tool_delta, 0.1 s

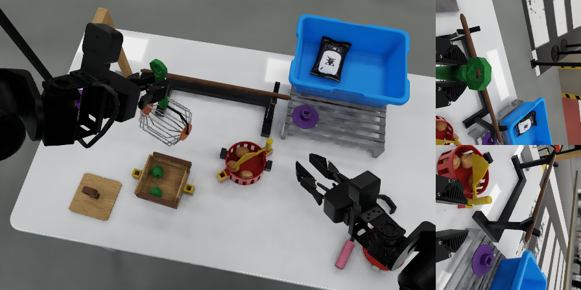R 206 774 284, -45 41 80, 87 0 49, 36. L -118 602 396, 46 63 63, 82 -4 -56, 20. Camera 896, 0 92 39, 100 0 0

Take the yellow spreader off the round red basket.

R497489519501503500499 L493477500504498496487
